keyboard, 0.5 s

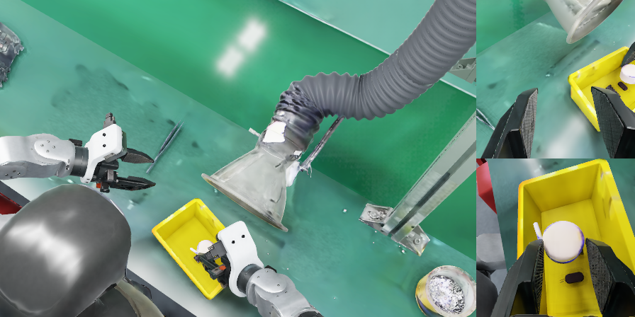R -50 891 248, -61 56 56, 78 29 56, 31. L -152 813 367, 86 51 7, 14 -9 -99, 42. Camera 964, 0 90 43, 100 0 0

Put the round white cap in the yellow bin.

R> a31 f25 w23 k3 q15 l20 x7
